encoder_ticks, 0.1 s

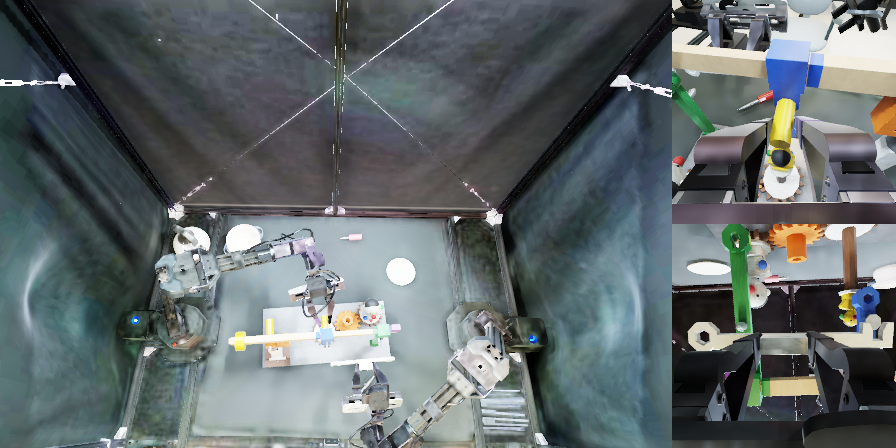R joints 42 31 -8 -55 111 131, -122 -88 170, 94 11 -34, -10 99 7, 35. L joints 24 17 1 -59 87 108, -8 28 206, -84 -23 -50, -27 96 1, 17. Camera -232 12 1256, 45 -1 -90, 1 -100 2
2527,2403,1957,1418,3313,3543,35,2324,2244,2062,1372,3042,3276,17

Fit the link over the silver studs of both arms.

2505,2446,1902,1361,3319,3565,0,2324,2244,2062,1372,3042,3276,2
